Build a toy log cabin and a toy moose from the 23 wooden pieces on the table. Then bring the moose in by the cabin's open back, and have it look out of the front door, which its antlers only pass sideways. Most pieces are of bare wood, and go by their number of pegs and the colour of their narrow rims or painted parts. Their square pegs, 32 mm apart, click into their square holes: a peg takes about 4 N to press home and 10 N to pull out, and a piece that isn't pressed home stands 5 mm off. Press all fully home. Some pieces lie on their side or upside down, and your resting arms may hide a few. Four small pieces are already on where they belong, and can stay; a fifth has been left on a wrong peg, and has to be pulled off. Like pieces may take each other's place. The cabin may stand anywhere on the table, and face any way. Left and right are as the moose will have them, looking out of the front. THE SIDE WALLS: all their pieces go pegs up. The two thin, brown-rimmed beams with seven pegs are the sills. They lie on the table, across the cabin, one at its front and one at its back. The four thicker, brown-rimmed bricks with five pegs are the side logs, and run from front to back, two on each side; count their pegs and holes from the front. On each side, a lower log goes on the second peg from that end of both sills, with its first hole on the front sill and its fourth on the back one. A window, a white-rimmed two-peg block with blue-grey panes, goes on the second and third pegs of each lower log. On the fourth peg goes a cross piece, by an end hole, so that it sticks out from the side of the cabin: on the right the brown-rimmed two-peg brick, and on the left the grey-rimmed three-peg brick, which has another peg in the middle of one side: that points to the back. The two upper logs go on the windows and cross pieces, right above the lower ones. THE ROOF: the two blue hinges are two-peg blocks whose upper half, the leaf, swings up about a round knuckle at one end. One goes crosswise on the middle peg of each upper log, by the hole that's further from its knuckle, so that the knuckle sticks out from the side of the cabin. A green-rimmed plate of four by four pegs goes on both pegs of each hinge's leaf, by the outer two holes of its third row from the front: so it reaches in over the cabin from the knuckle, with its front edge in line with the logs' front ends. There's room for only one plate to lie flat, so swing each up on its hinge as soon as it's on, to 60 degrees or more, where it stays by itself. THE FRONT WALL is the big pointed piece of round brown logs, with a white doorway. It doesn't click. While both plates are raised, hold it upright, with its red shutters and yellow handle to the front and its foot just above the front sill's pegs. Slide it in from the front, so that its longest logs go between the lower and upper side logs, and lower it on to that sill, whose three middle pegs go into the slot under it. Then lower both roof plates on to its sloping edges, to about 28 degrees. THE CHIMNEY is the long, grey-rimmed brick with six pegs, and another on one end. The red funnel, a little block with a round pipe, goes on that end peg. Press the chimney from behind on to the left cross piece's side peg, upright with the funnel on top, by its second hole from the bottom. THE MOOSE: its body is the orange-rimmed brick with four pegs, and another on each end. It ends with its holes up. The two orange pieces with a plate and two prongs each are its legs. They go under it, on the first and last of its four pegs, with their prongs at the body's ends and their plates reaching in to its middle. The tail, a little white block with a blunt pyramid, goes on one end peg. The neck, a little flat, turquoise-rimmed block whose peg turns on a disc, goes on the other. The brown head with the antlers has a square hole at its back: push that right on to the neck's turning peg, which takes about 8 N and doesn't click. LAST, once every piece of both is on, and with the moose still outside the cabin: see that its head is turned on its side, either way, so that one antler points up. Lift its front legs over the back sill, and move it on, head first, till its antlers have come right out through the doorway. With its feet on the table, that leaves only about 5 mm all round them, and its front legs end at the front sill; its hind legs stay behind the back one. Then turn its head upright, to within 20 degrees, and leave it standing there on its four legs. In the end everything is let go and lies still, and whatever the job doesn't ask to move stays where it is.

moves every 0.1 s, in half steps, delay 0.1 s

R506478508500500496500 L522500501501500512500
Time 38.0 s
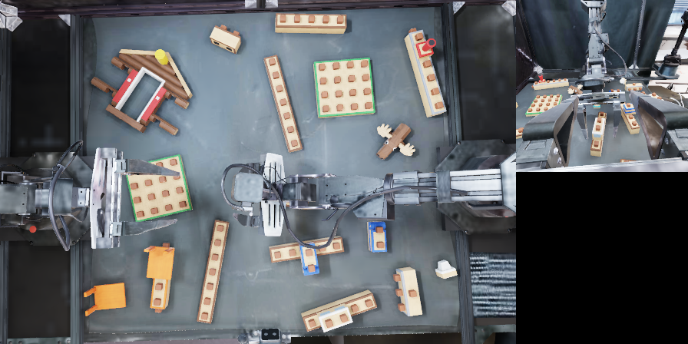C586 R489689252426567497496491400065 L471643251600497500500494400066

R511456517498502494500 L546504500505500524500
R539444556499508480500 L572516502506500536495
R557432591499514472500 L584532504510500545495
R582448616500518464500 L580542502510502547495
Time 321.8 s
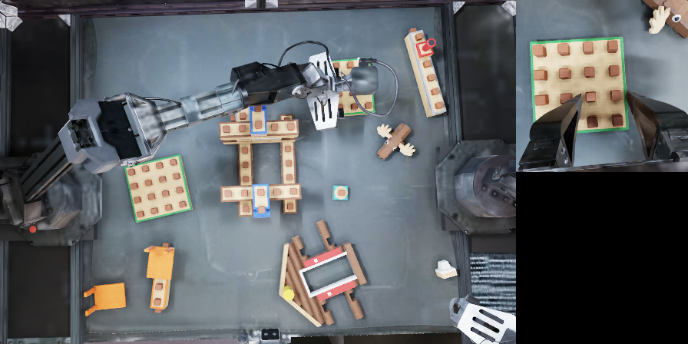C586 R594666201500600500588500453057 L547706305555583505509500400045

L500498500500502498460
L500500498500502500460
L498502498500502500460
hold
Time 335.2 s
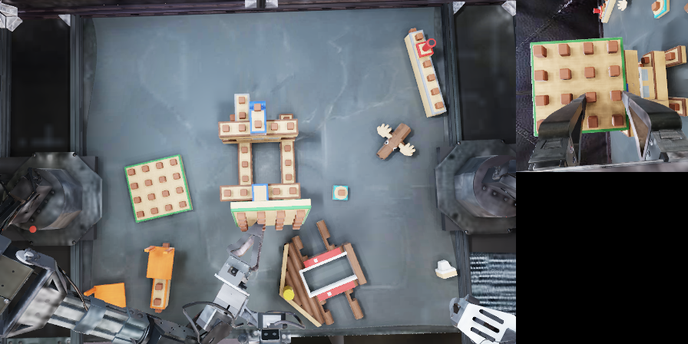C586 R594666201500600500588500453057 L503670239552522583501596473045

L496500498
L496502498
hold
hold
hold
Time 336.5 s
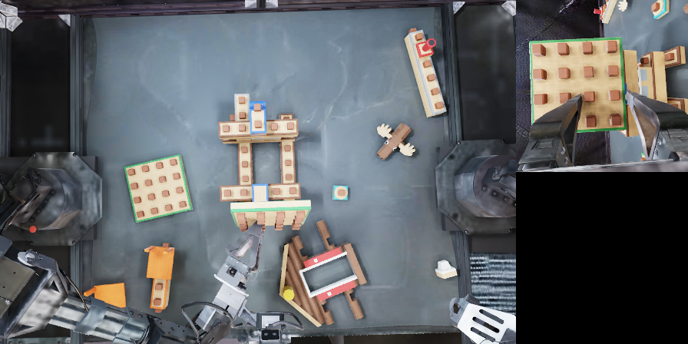C586 R594666201500600500588500453057 L503670239552522583502596473056

hold
hold
hold
hold
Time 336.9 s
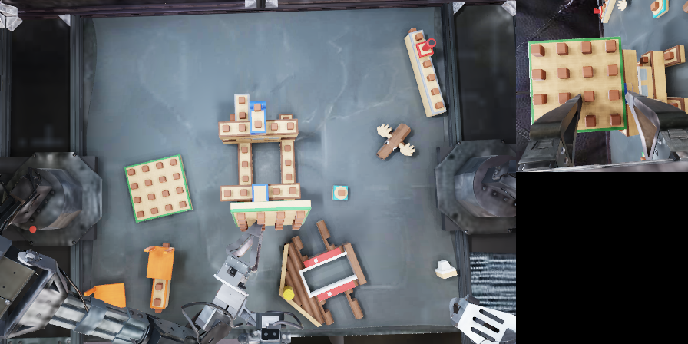C586 R594666201500600500588500453057 L503670239552522583501596474056

L489490481
L476488463
L477506443481508511500
L483524431461514522500
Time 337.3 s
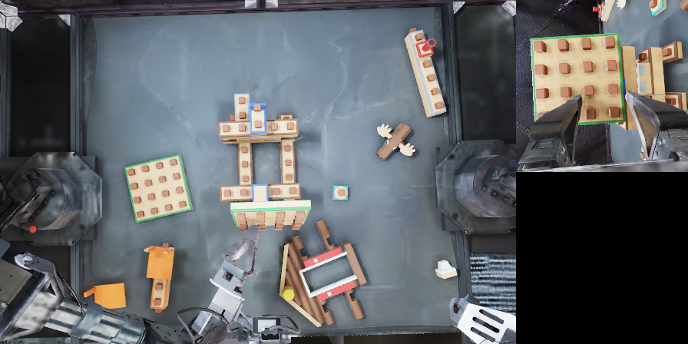C586 R594666201500600500588500453057 L499670234552525582498596472056

L483534431444518529500
L476536429436518533500
L457532434432520533500
L441528439432520533500
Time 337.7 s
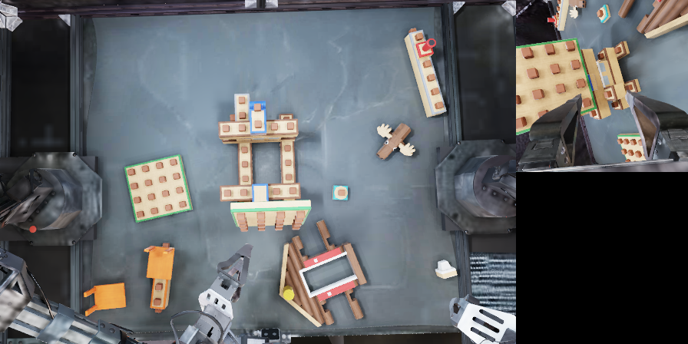C586 R594666201500600500588500453057 L494677223551561560475578442056

L416522464430518531500
L397520485428512530500
L383514526431500523500
L373512554435492517500
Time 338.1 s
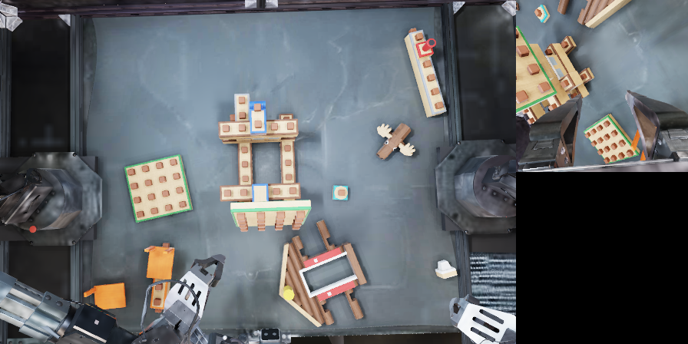C586 R594666201500600500588500453057 L477679219542588525457543420056

L376516576443482509500
L382522584452474506500
L387532592462464500500
L391540595468458498500
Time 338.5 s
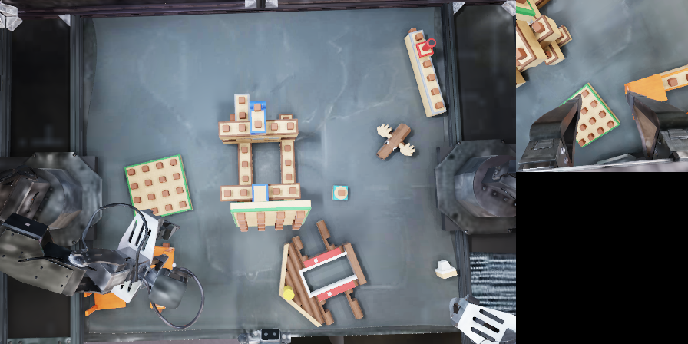C586 R594666201500600500588500453057 L455680234538592502469515406056

L399554599474450497500
L407562601478442497500
L431568595484440497500
L452566586490442499500
